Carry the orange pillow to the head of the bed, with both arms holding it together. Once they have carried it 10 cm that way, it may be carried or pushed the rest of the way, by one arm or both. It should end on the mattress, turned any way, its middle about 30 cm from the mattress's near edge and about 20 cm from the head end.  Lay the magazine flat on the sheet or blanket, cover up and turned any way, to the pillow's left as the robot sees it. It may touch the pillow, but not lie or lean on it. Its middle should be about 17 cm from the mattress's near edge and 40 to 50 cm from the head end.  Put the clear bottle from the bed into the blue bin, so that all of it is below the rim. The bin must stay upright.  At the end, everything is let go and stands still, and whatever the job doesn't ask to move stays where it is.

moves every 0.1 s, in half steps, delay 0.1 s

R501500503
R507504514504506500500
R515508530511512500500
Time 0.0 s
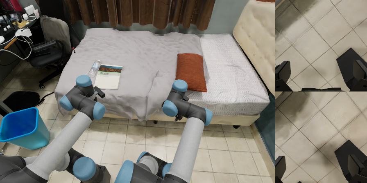C549 R553720385499600498569499428085 L429717390500600498571498430085

R525512550517518501500
R538518570523526503500
R550524586529534504500
R561526602535540504500
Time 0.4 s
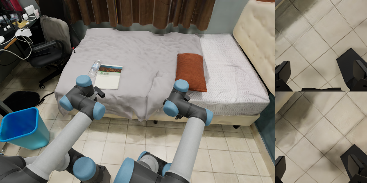C549 R556720390499600505565504424085 L429717390500600498571498430085

R573526614541546506500
R586524621545550506500
R597522626551552508500
R606518623554554510500
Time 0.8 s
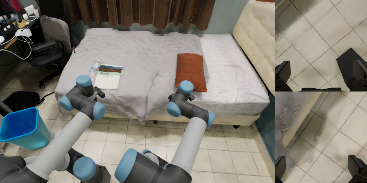C549 R564723404500598522550519415085 L429717390500600498571498430085

R614512620558556512500
R617506613560556512500
R622500602562554513500
R620494590563552511500
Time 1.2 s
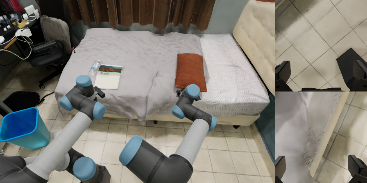C549 R578724419504590544529541414085 L429717390500600498571498430085

R618488576563548511500
R613482561563544511500
R606478547560540512500
R597476532558534512500
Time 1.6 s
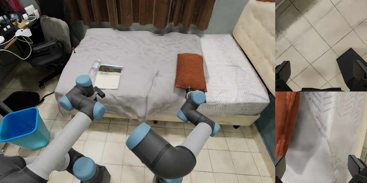C549 R592722429511575565509564424085 L429717390500600498571498430085

R587476520556530511500
R576476511552526511500
R565476501548522510500
R554478495543518507500
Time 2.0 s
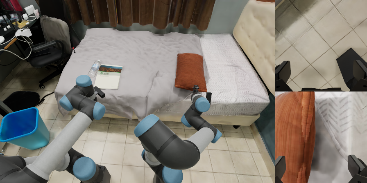C549 R603718433518559579497581441085 L429717390500600498571498430085

R543482492536514507500
R533486490530512506500
R524490489524508504500
R517494490516506503500
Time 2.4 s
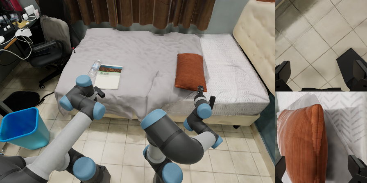C549 R609715432522546586492589455085 L429717390500600498571498430085

R509498493510504502500
R504502495506502502500
R502506496
R501506498
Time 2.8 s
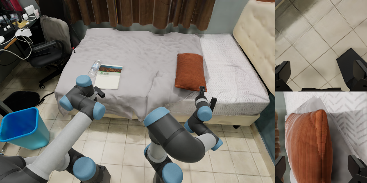C549 R611713431524541588490591461085 L429717390500600498571498430085

R499508497
R499506497
R498506499
hold
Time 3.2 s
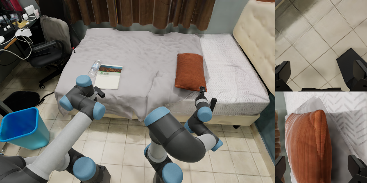C549 R611714431524540588490591461085 L429717390500600498571498430085

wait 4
L503500503
L513500514503496497500
L528498531507490494500
L549496553510484491500
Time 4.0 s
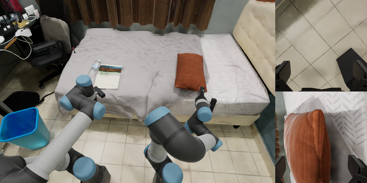C549 R611715431524541588489591461085 L429717391501600498572498430085

L570494575514478487500
L594492596519472482500
L615488614521466476500
L636486630523462471500
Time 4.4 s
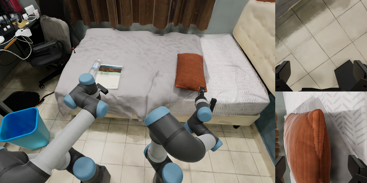C549 R611715431524541588489591461085 L436717399505600504577498436085

L656484640524456464500
L674482648524454458500
L690480652523450451500
L703478651521450446500
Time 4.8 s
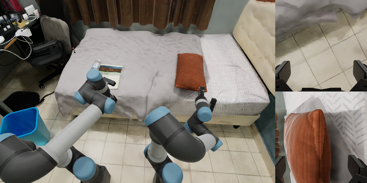C549 R611715431524541588489591461085 L454715415517597516587493450085

L715476648517448440500
L723476640514450436500
L729476630510452430500
L731476616507454427500
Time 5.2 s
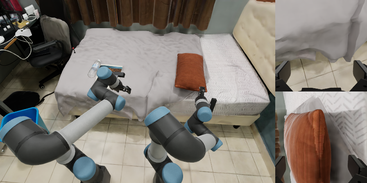C549 R611714431524541588489591461085 L478713433534589529592475468085

L731478600502456425500
L727478584496460422500
L721480568492466421500
L711484550488470421500
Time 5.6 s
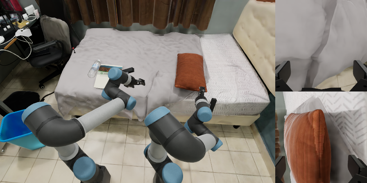C549 R611714431524541588489591461085 L506710446553575539584448485085

L700486535485476422500
L687490521484480426500
L671494507482484429500
L653498498480488435500
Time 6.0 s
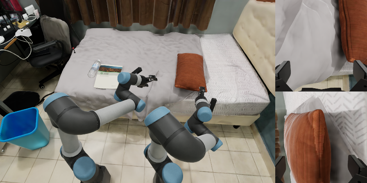C549 R611714431524541588489591461085 L530709452570557543564424497085

L637500489480492439500
L618502483480496446500
L600504479482498451500
L583504479485500459500
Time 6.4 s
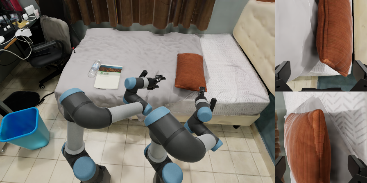C549 R611714431523541588489591461085 L547708451581541542543410506085

L564504482487500469500
L546504485490502476500
L530504491493502486500
L518502494495502491500
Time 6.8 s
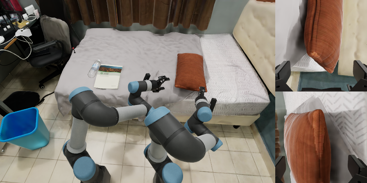C549 R611714431523541588489591461085 L555709449586531540529405511085

L510502496
L507502499
L505502498
hold
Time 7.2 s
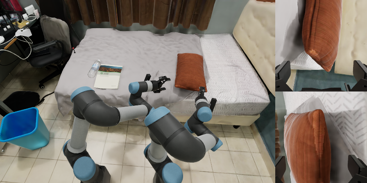C549 R611714431524541588489591461085 L556709448587530539527404512085

hold
hold
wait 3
R505506509507500499491 L503500503
R509512519512500497491 L508502506
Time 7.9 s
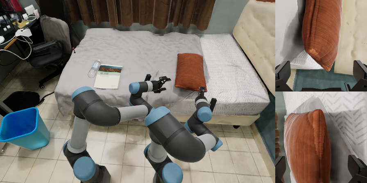C549 R611714431524540588489591461085 L557709448587529539527404512085

R512518527519500495491 L512502507
R515524532524500495490 L516504509
R512524529522500494500 L514504508
R510524533521498496492 L515506506502498501494
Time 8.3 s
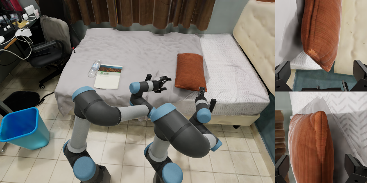C549 R612716434524534591491594467076 L558709449587529539526404512085

R511522535519498495492 L517506507502498501494
R512522538519498495493 L517506507500498500494
R513522540522498494494 L518506510
R512522538519498495500 L516506509
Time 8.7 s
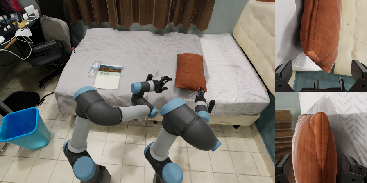C549 R614718438525525594493597476068 L560710449587529539527404512080

R511520540515498495500 L514504508
R511518541510500498500 L512504507
R511516546 L513504505
R512514549 L511504505
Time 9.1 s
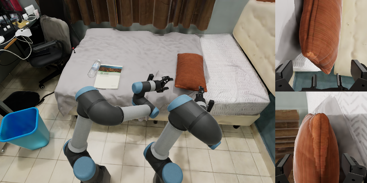C549 R615720442525518595496598482068 L562710450587529539526404512079

R512514549 L511506505
R512514549 L510506507
R512514549 L510506507
R511512541 L510504507
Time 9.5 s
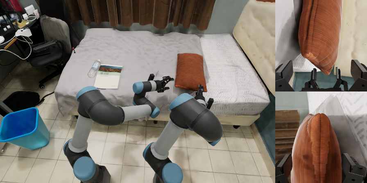C549 R617722448525517595496598483068 L563711451587529539526404512079

R506510531500500500460 L507504505
R505508519500500500460 L505502504
R502506512500500500460
R501504507499500502460
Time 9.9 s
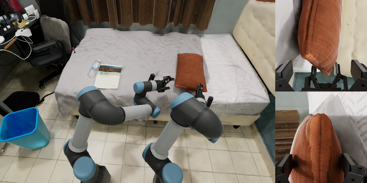C549 R618722452525517595496598483059 L564711451587529539526404512079

R500504504499500502460
R501504503499500502464
R501504503500500500472
R500504500500500500474
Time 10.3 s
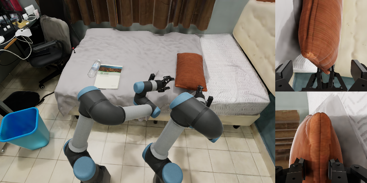C549 R618723452525517595496598483021 L564711451587529540526404512079

R500502500500500500483
R500500500500500500484
R500500500500500500485
R500500500500500500485
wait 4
R500490500 L509504504
R500480500 L520508509
R500470500 L531510513
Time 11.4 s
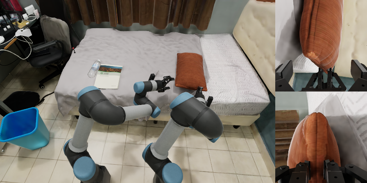C549 R618723452525518595495598483014 L565711452587529540526404513079

R500464500 L537512516
R498458499 L542514518
R498462499 L537512516
R498470499 L537512516
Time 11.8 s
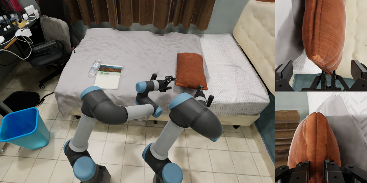C549 R618720453525518595495598483014 L569712453587529540526404512079

R500478500 L537514516
R500486500 L540514519
R500490500 L542514520
R500490500 L543514521
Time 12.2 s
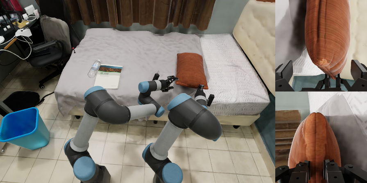C549 R618718453525518595495598483015 L573714455587529540526404512079

R498492499 L543514521
R498492499 L542514518
R498494499 L541514517
L535512515
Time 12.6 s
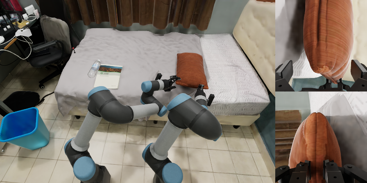C549 R618717453525518595495598483013 L578716458587529540526404512079

L524510510500500500460
L515506506500500500460
L509504504500500500460
L504502502
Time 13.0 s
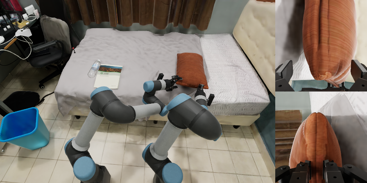C549 R618716452525517595496598483013 L581717459587529540526404512073

L502502501500500500460
L502502501500500500460
L500500500500500500461
L500500500500500500461
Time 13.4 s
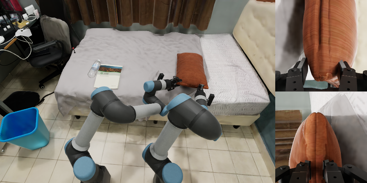C549 R618716452525517595496598483013 L582717459587529540526404512034

L500500500500500500470
L499502502499500502481
L497502501499500502482
L497502501499500502483
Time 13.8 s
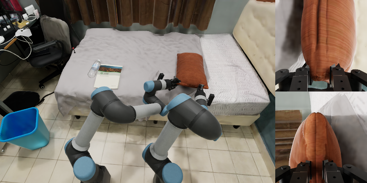C549 R618716452525518595496598483012 L582717459587529540526404512017

L497504501499500502483
L498502499
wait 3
R501488498503500499490 L497490501
R501476498507500499490 L497478501
R500464500510500498490 L497468501
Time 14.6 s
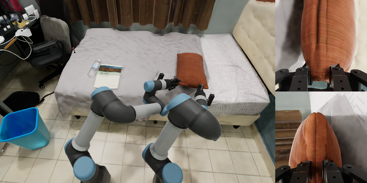C549 R618717452525518595495598483012 L582716459587529539526404513017

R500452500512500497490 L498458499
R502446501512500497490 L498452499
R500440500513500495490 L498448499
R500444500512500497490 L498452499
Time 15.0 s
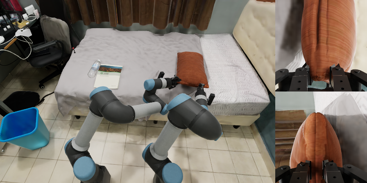C549 R618713452525514596496599487013 L582713459587530539527405513017

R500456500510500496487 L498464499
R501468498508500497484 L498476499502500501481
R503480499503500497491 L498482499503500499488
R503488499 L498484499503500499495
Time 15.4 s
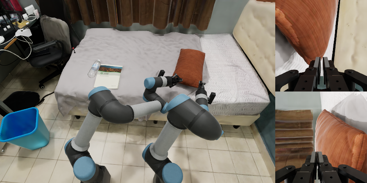C549 R617708453525510596497600491002 L582709459587530539527405513004

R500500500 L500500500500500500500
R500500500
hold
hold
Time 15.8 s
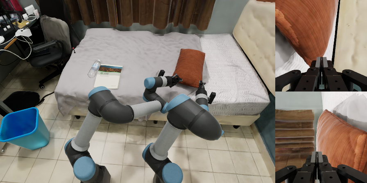C549 R617707452525509596498600491001 L582709459587530539527405513001

hold
hold
R496510500499502502514 L489500506500500500514
R491518501497504503512 L478498510500500500514
R487526501497504503512 L469498517500500500514
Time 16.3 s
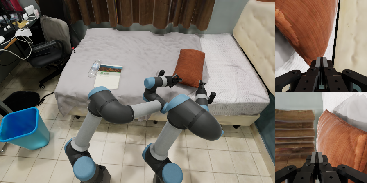C549 R617707452525509596498600491001 L582709459587530539527405513001

R487526501497504503512 L470498515500500500514
R484528502495504502513 L464498517501500498519
R482530501495506502514 L462498519501500498516
R480532500495506502514 L457496519503500499516
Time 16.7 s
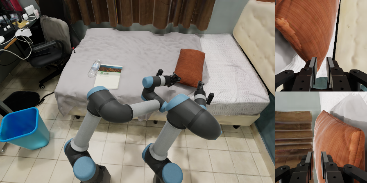C549 R616710453527510596497599490013 L578709461587530539527405513015

R483528499495506502513 L463496517503500499516
R483530499495506502514 L463496517502500501520
R483530499495506502514 L463496517502500501515
R482530501497504503514 L463496517500500500515
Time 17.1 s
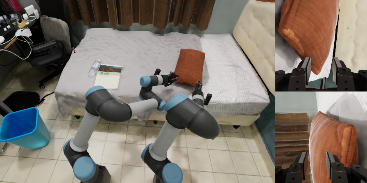C549 R614713453529512595496599488027 L574709464587530540527405513031

R484530502497504503513 L463496517500500500515
R485528500497504503514 L465496516500500500519
R485526500497504501514 L468496515500500500515
R487524501497504501514 L469496513501500498515
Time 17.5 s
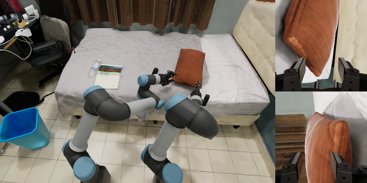C549 R612716453531514594495599487041 L570709466587530540527405513046

R487522501497504501513 L470498513503500499515
R489520500 L473498512503502499505
R489520500497504503500 L476496511
R491516501 L479496508
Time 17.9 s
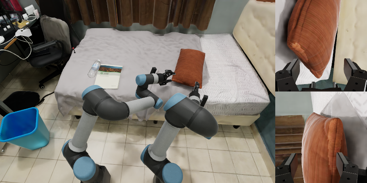C549 R611718453533515593495599486054 L567709467587530539527404513061

R491516501497502503514 L482498507500500500515
R491514501497502501514 L482498507500500500515
R492514499497502501514 L482498506500500500515
R492514499497502501513 L484498506500500500515
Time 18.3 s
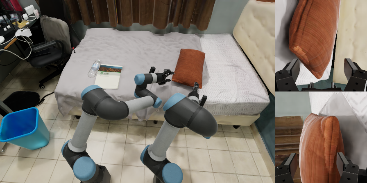C549 R610720453534516593494599485061 L565709468587529539527404512067

R494514499 L485498505
R494512499 L487498505
R494512499 L487498505
R494510499 L488498503
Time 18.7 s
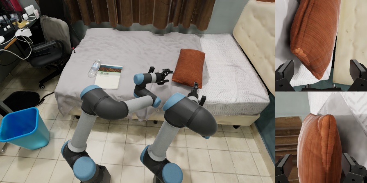C549 R609721453534516592494599485068 L564709469587529539527404513076

R494510499 L488498503
R496510500 L488498503
R496510500497502501500 L488498503
R496510500 L488496503
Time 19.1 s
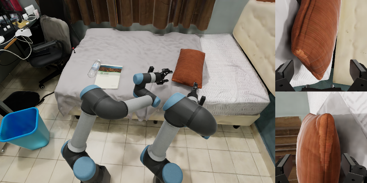C549 R609722453535516592494599485068 L563709469587529539527404513076

R496510500 L488496503
R496510500 L488496503
R494510499 L488498503
R494510499 L490498504
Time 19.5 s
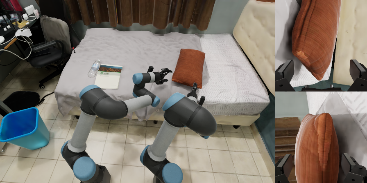C549 R609722453535517592494599484068 L562709470587529539527404513076

R496508500 L490498502
R496508498 L493498501
R498506499 L493498501
R498506499 L496498500
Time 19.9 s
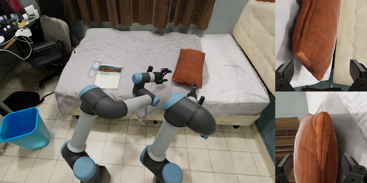C549 R608723453535517592494599484068 L561709470587529539527404513076

R498504499 L496498500
L496498500
hold
hold
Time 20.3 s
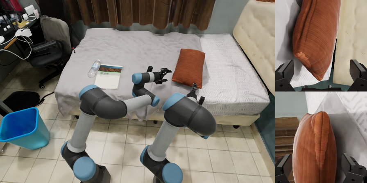C549 R608723453535518592494598484068 L561709470587529539527404512076

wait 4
R504502510
R508506521500502500500
R513508530
R516510535
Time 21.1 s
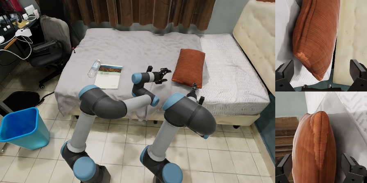C549 R608724454535518592493598484068 L561709470587529539527404512076

R516510535
R515508532
R513508530
R512506527
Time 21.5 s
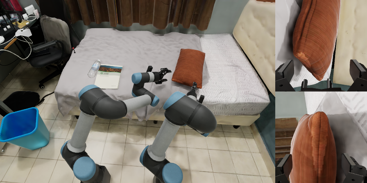C549 R610725457536518592493598483068 L561709470587529539527404512076

R511504524
R510504522
R510502522
R509502519
